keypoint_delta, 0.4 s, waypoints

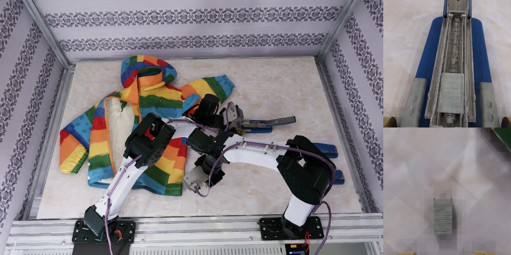R 27 921 311, -23 96 -14, -66 -5 75, 29. L 183 942 543, 92 38 5, 6 0 -100, 59. Camera 953, -1 87 49, 100 1 0

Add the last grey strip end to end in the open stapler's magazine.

R497498498496499494490498500 L499502500498501509501503481
